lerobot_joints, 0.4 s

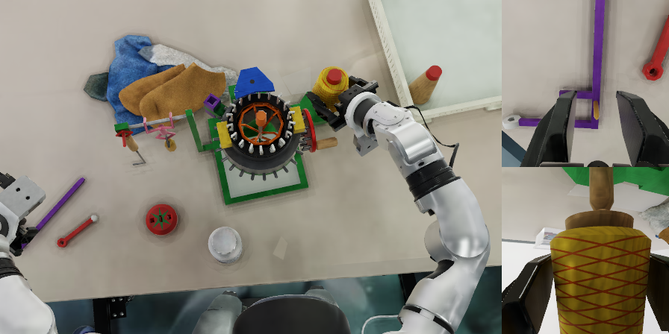R joints -81 -51 66 32 -103 -37 -13, 443 -111 106, 65 41 -65, -54 84 -1, 62. L joints -66 90 -85 45 -40 10 -65, 236 419 51, 18 -6 -98, -64 -76 -7, 30. Camera 90 39 927, 26 -1 -96, -4 -100 0
{"right_j1.pos": -81.4, "right_j2.pos": -50.8, "right_j3.pos": 65.7, "right_j4.pos": 31.6, "right_j5.pos": -102.8, "right_j6.pos": -37.1, "right_j7.pos": -12.8, "right_grip.pos": 77, "left_j1.pos": -66.1, "left_j2.pos": 89.8, "left_j3.pos": -85.0, "left_j4.pos": 45.0, "left_j5.pos": -40.0, "left_j6.pos": 9.7, "left_j7.pos": -64.7, "left_grip.pos": 37}

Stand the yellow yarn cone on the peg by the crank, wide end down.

{"right_j1.pos": -84.7, "right_j2.pos": -47.1, "right_j3.pos": 73.7, "right_j4.pos": 37.6, "right_j5.pos": -98.0, "right_j6.pos": -31.5, "right_j7.pos": -13.5, "right_grip.pos": 27, "left_j1.pos": -66.1, "left_j2.pos": 89.8, "left_j3.pos": -85.0, "left_j4.pos": 45.0, "left_j5.pos": -40.0, "left_j6.pos": 9.7, "left_j7.pos": -64.7, "left_grip.pos": 39}
